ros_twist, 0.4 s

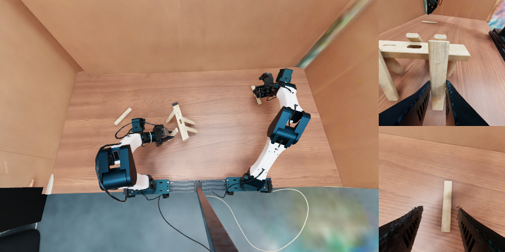R 532 -400 81, 52 13 -84, 22 -98 -2, 56. L 270 136 87, 23 -86 -46, -97 -26 0, 23. Camera 28 25 917, 33 1 -94, -3 -100 -2

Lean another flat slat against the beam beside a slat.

right_twist: {linear: {x: 0.001, y: -0.001, z: 0.000}, angular: {x: -0.01, y: 0.00, z: -0.01}}
right_gripper: {position: 0.057}
left_twist: {linear: {x: 0.000, y: 0.000, z: 0.000}, angular: {x: 0.00, y: 0.00, z: 0.00}}
left_gripper: {position: 0.000}
